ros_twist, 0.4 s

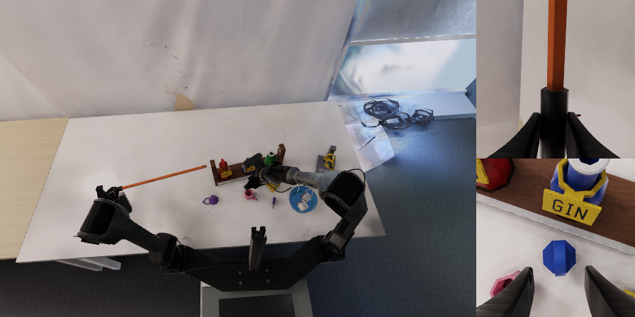R 284 -44 79, 35 22 -91, 53 -85 0, 41. L 250 536 119, 90 8 -43, -43 -10 -90, 20. Camera -183 39 1031, 52 -1 -86, -6 -100 -3

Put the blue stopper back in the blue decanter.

right_twist: {linear: {x: 0.024, y: 0.015, z: -0.054}, angular: {x: 0.00, y: -0.02, z: 0.03}}
right_gripper: {position: 0.040}
left_twist: {linear: {x: 0.000, y: 0.000, z: 0.000}, angular: {x: 0.00, y: 0.00, z: 0.00}}
left_gripper: {position: 0.000}
